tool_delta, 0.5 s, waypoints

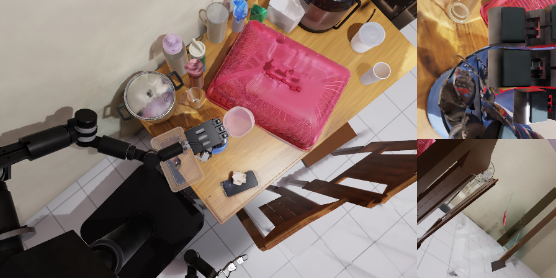R 182 1101 -402, 65 36 67, -71 -1 70, 114, tips -112 -40 144, -161 -174 131, -136 -195 131, -110 -215 123. L 22 1129 132, -5 99 11, 45 -8 89, 0, tips -109 78 120, -93 90 103, -55 88 97, -34 108 99. Camera 1286, 0 99 12, 100 0 0

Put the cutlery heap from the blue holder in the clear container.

R500500500i501501500m500500500r501501500 L499492438500499499500t500500500i500500500m500500501r500500500
